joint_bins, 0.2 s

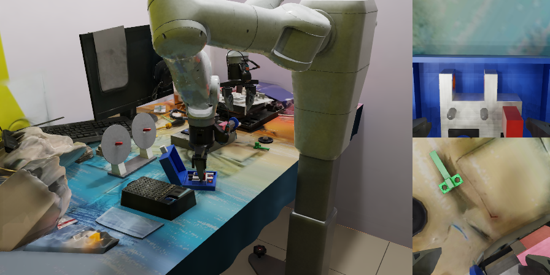R joints -137 67 120 -113 40 -9 44, 324 -103 138, -14 10 -98, 57 82 0, 59. L joints -26 -28 61 -129 14 6 -53, 251 227 28, 0 0 -100, -51 86 -1, 63. Camera -335 999 522, 55 -75 -36, -81 -59 -1

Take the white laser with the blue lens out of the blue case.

128 128 128 128 128 128 128 195 131 126 128 130 129 129 131 206
